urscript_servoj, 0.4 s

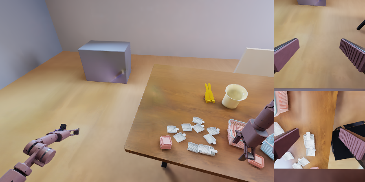R joints -80 76 134 -117 15 138 82, 389 -487 133, 0 -1 -100, -97 24 0, 81. L joints -82 -99 95 -98 20 43 -25, 584 433 33, 75 -1 -67, -2 -100 -1, 81. Torso joints 135. Base. Head 0 37. Camera 58 0 757, 79 1 -61, 1 -100 0
servoj([-1.3944, 1.3318, 2.3455, -2.0406, 0.2537, 2.4027, 1.4302]) # right
rq_move(0) # right
servoj([-1.4302, -1.7237, 1.6644, -1.7129, 0.3440, 0.7446, -0.4362]) # left
rq_move(0) # left
set_torso([0.135])
set_base([0.000, 0.000, 0.0000])
set_head([0.0000, 0.6526])

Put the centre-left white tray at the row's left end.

set_base([0.019, 0.000, 0.0323])
